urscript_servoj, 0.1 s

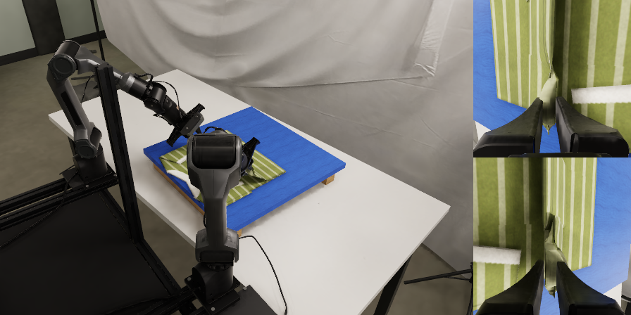R joints 53 78 -37 -47 27 -5, 271 -122 139, 61 17 -78, 79 -8 60, 12. L joints -34 82 -43 28 24 34, 288 113 132, 56 -17 -81, -81 8 -58, 12. Camera -402 -759 866, 57 57 -60, 71 -70 1
servoj([0.9247, 1.3588, -0.6442, -0.8220, 0.4628, -0.0902]) # right
rq_move(225) # right
servoj([-0.5970, 1.4258, -0.7460, 0.4867, 0.4198, 0.5975]) # left
rq_move(226) # left

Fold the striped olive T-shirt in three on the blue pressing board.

servoj([0.9295, 1.3453, -0.6308, -0.8646, 0.4499, -0.0546]) # right
rq_move(255) # right
servoj([-0.5989, 1.4071, -0.7368, 0.5122, 0.3849, 0.5797]) # left
rq_move(255) # left
